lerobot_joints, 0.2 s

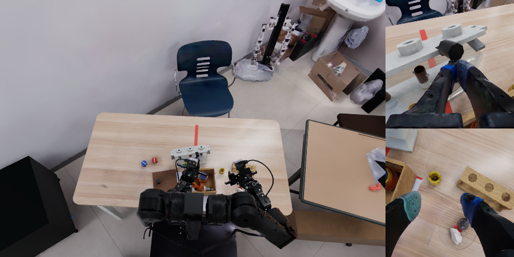R joints -29 52 -3 115 42 -1 -30, 255 -187 166, 65 28 -70, 39 -92 0, 44. L joints -2 -14 47 82 -19 24 -5, 327 3 142, 91 -31 -27, -32 -95 1, 0. Camera -176 15 1324, 50 2 -86, 4 -100 1
{"right_j1.pos": -28.8, "right_j2.pos": 52.0, "right_j3.pos": -2.6, "right_j4.pos": 115.3, "right_j5.pos": 41.6, "right_j6.pos": -1.1, "right_j7.pos": -29.6, "right_grip.pos": 47, "left_j1.pos": -2.1, "left_j2.pos": -14.0, "left_j3.pos": 46.5, "left_j4.pos": 82.3, "left_j5.pos": -19.2, "left_j6.pos": 23.8, "left_j7.pos": -4.6, "left_grip.pos": 0}

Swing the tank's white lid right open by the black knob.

{"right_j1.pos": -28.8, "right_j2.pos": 52.0, "right_j3.pos": -2.6, "right_j4.pos": 115.3, "right_j5.pos": 41.6, "right_j6.pos": -1.1, "right_j7.pos": -29.6, "right_grip.pos": 48, "left_j1.pos": -5.0, "left_j2.pos": -15.4, "left_j3.pos": 45.7, "left_j4.pos": 87.1, "left_j5.pos": -18.6, "left_j6.pos": 24.4, "left_j7.pos": 1.1, "left_grip.pos": 0}
